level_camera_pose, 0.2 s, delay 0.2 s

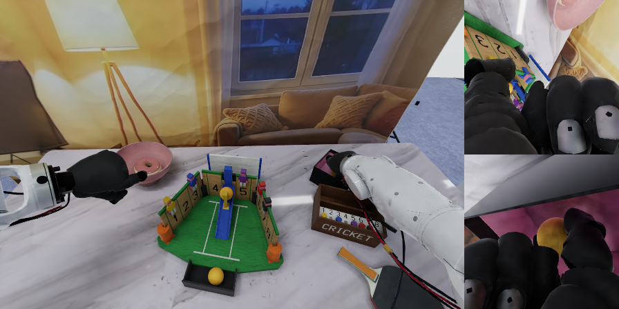R 374 578 498, 22 97 10, -34 17 -93, 35, tips -59 -107 192, -48 -153 203, -50 -116 104, -25 -109 113, -14 -106 107. L -247 393 311, 18 94 30, 60 -35 72, 30, tips -23 119 209, -9 146 209, -23 116 122, -2 109 119, 11 106 111. Camera 619, -1 69 72, 100 2 0
R594644375522597510466517407035t500500500i500500500m500500500r500500500l500500500 L438598328518594530560465572030t500500500i500500500m500500500r500500500l500500500

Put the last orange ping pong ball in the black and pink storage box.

R594644375523597510466518408048t496502500i495493503 L438598328518594530560465572032
